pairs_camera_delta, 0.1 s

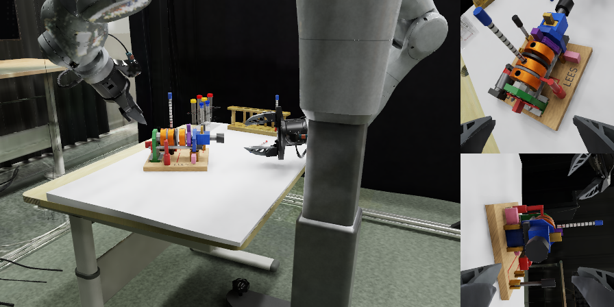R 52 -50 1091, -100 8 0, -8 -98 -20, 65. L -232 -99 974, 35 51 79, 47 63 -62, 65. Camera 389, 0 -95 -32

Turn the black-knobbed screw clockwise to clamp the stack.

R: position x=-12 y=+1 z=+0 rotation rx=+0.0 ry=+0.1 rz=+0.0 grip=-23 | L: position x=+0 y=+0 z=+0 grip=+1
